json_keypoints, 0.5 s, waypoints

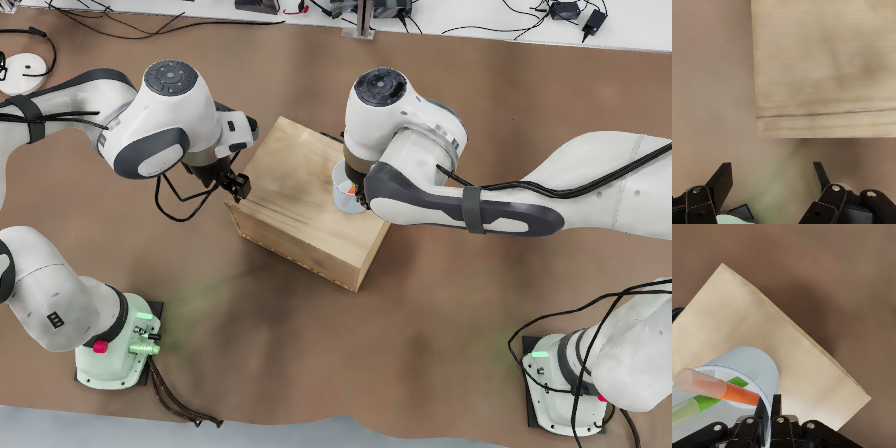R 255 -19 302, 3 1 -100, -93 -37 -3, 8. L 244 262 293, 1 0 -100, -37 -93 0, 70. Camera -174 1 1164, 39 3 -92, 9 -100 1
{"right": {"points": [252.1, -20.4, 421.9, 268.1, -14.3, 302.4, 242.3, -24.4, 301.6]}, "left": {"points": [243.5, 262.0, 413.4, 227.7, 220.4, 293.3, 260.6, 304.1, 293.6]}}

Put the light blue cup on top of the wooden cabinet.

{"right": {"points": [251.8, -19.2, 420.9, 265.1, -14.1, 301.3, 246.1, -21.4, 300.6]}, "left": {"points": [243.5, 261.9, 413.4, 227.6, 220.3, 293.2, 260.6, 304.1, 293.6]}}
